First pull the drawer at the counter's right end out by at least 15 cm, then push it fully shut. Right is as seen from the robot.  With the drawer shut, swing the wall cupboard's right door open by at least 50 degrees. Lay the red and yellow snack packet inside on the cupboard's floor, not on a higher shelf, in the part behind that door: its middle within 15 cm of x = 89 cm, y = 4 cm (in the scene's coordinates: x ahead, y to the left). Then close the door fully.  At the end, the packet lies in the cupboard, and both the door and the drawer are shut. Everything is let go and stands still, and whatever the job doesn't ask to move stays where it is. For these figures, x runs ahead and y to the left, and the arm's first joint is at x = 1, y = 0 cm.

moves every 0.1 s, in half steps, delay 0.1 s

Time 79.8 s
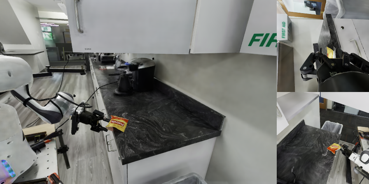C522 R464618412595526480476596511070e329518393

R518500525504492498500
R517500526504492498500
R518500525504492498500
R518498522503494497500
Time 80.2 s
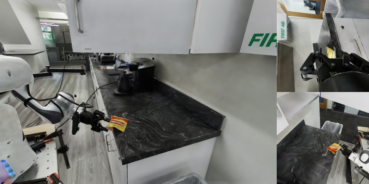C522 R465619413595527482475596512070e329519394

R512498517
R506498511
R500500506
hold
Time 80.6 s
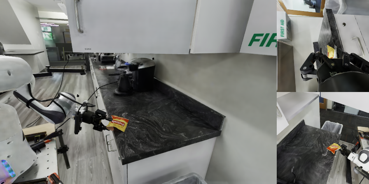C522 R467619415595525484476596512070e329522394

R496498499
R496498499
R496498499
R496498499
R497498497
R497498497
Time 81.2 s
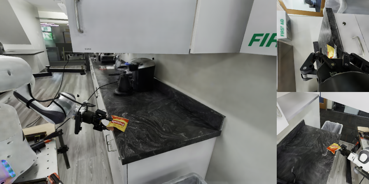C522 R467619416595525484476596512070e328522394

R498498496
R498498496
R497498494
R496496496
R494496497500502500492
R493496496500502500492
R493496496500502500490
R491496497
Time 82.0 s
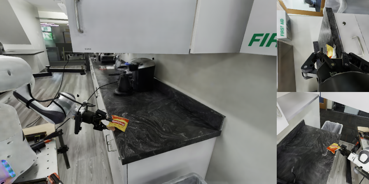C522 R467619416596525485476596512061e328522393

R490496496500502500494
R490496496
R491494495
R493494493
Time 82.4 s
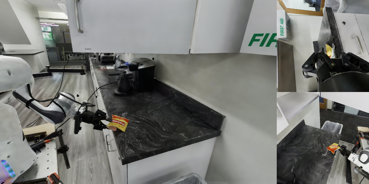C522 R466619417596526485476596512055e328522393

R494494492
R495494493
R495494493
R495494493
R497496494
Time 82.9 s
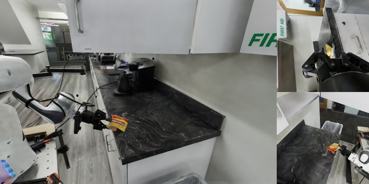C522 R466618416595525484476596512055e328521393

R498498496
hold
hold
hold
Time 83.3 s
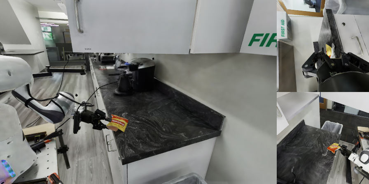C522 R465618416595525484476596512055e328520393

hold
R500502500
R499504501
R499504501500500500495
R499506501500500500495
R497506503500500500494
R496506502
R496508502
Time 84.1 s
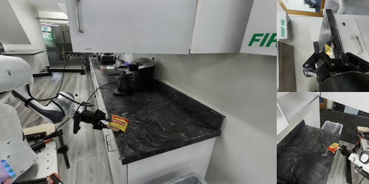C522 R465618416595525484476596512048e328520393

R496508502
R496508502
R496508502
R496508502
R496508502
R497506503
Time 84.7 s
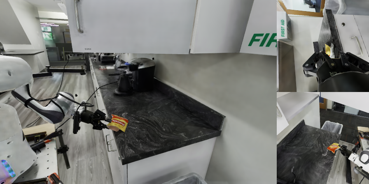C522 R465618416595526484476596512048e328521393

R499504504
R502502504
hold
hold
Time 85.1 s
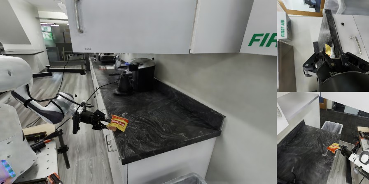C522 R464619416595526484476596512048e328521393

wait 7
R499502499
R493502496
R488502495
R481502494
R479500494
R474498492
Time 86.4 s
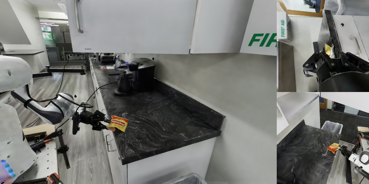C522 R464619415595525483477596512048e327521392

R477496495
R480494495
R483494495
R486494495
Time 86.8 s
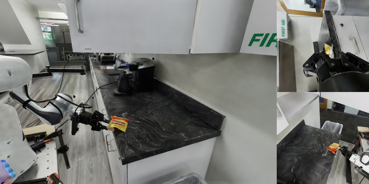C522 R463620415596525484477597512048e327521391

R487496493
R486496495
R487496493
R490496493
R494496492
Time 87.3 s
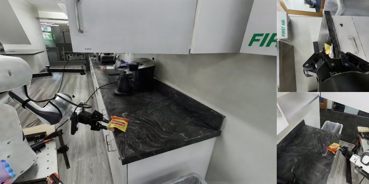C522 R461619416595525484477596512048e327520391

R498496493
R501498496
hold
hold
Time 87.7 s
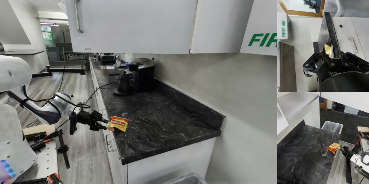C522 R461619414595525483476596512048e326518390

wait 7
R504500504502496504500
R504500504502492507500
R507500504500488511509
R510498504500486511509
R513496504500484511511
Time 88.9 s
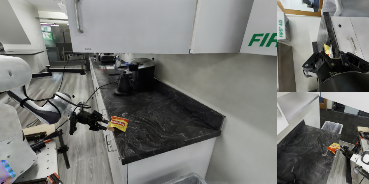C522 R461620415594530486472595513057e326519390

R514496505500484508500
R520496505500488506500
R524498503500490503500
R527502503499492501500
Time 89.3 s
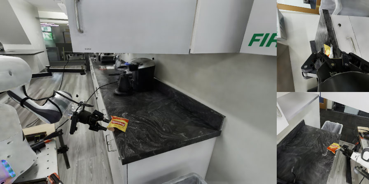C522 R462620414594534490467594513061e325520390

R528504505497494500500
R530506503
R533508503
R527510506
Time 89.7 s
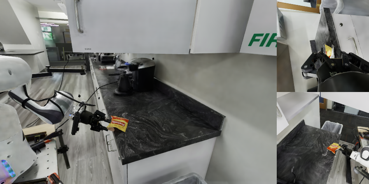C522 R465619414594533491468594512061e325523390

R521510506
R516508509
R512508511
R512508511
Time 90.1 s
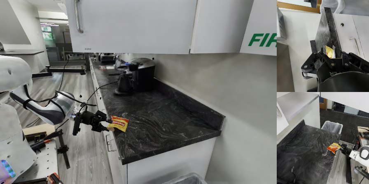C522 R466620414594533491468594511061e326525391

R510508510
R509506505
R504504504
hold
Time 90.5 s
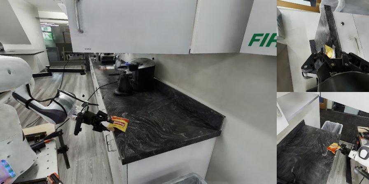C522 R468621415594534492467594511061e327526392

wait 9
R496498499
R496498499
R494498500500500500491
R493498499500500500491
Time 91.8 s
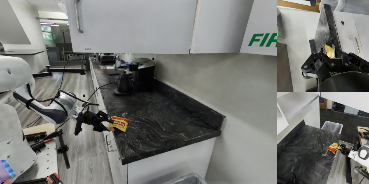C522 R468621415594534492467594511059e327526392

R494500497500500500489
R494500497
R493500496500502500492
R493500496500502500495
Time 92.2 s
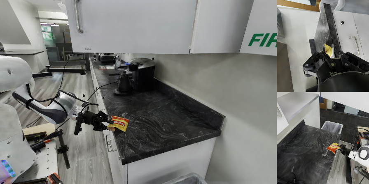C522 R467621416594534493467594510046e327526392

R493500496500502500492
R493500496
R494500495
R494500495
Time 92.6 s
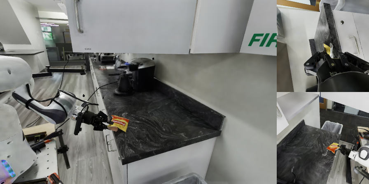C522 R467621416594534493467594511039e326526391

R494500495
R495500493
R495498493
R498498493
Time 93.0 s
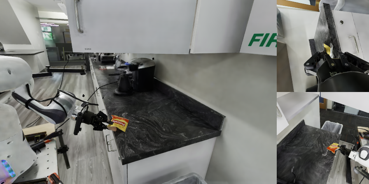C522 R466621416594534493467594511039e326525391

R498498493
R500500494
hold
hold
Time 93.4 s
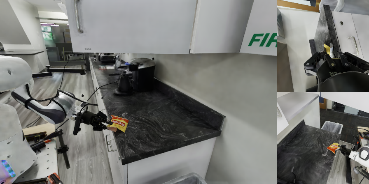C522 R466621415594534492467594511039e326525391

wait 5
R499502501500500500494
R499502501500500500495
R497502503500500500493
R497502503500500500495
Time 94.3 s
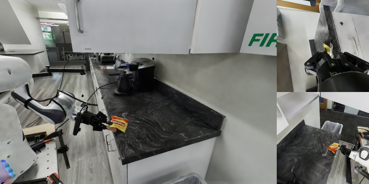C522 R466621415594534492467594511035e326525391

R497502503500500500495
R497502503500500500495
R497502503
R499502504
R499502504
R499502504
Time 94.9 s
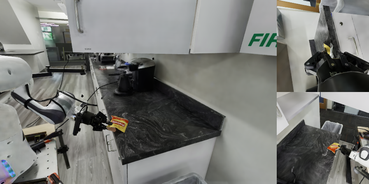C522 R466621415594534492467594511035e326525391

R499502504
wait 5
R500500500500500500488
hold
R500490500
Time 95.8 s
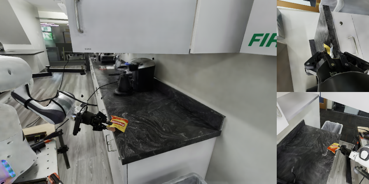C522 R466621415594534492467594511035e326524391

R500480500
R500470500
R501460499
R503452497
R501448493
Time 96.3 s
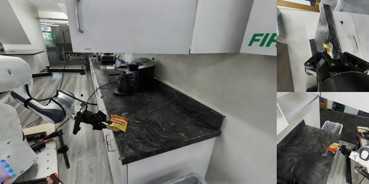C522 R466619417594534492467594511035e326523391

R501458490
R501470490
R501478490
R503482491
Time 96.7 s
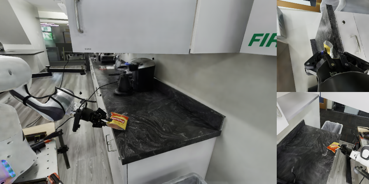C522 R465616416594534492467594512035e326521390

R504482493
R504482493
R503484494
R500490494
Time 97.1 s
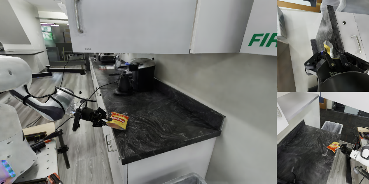C522 R466614416594533492468594512035e325520390

R499496499
hold
hold
hold
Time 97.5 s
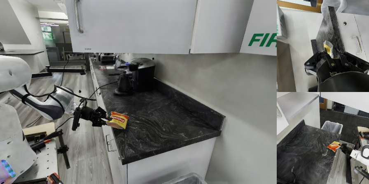C522 R466613415594534492467594511035e325519389

hold
hold
R531466499501504501490
R561430496502508504490
R586400495502512507490
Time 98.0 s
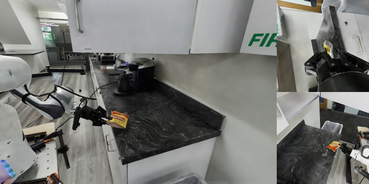C522 R468609416594532491469594511035e327517391

R597392489502516510490
R599396485502518513490
R597402486501518514490
R590402491502518515490
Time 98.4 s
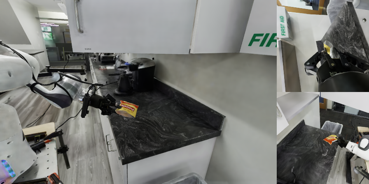C522 R484589414593533484469594514035e334508396

R586402498502516515490
R577398511503514514490
R569394520502512513490
R554386531500510511490
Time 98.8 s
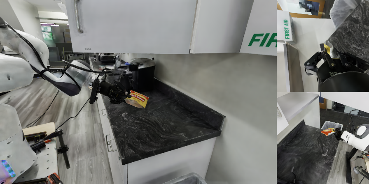C522 R497571413590536478467593518035e344494399

R543380539502508510490
R525374550502506510490
R508370556502506510490
R488364566500502508490
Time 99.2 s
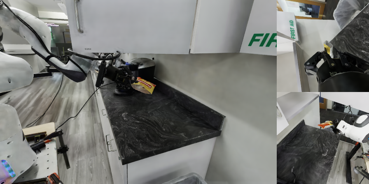C522 R503551417589538474467592519035e351478392

R476362573500500508490
R467360576502500510490
R466358578502500510490
R466358578503500508490
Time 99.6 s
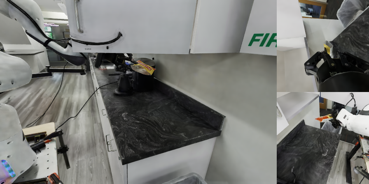C522 R501528425589538474466592519035e352466380

R468356579503500508490
R468354579503500508490
R466352581503500508490
R475362580503498508490
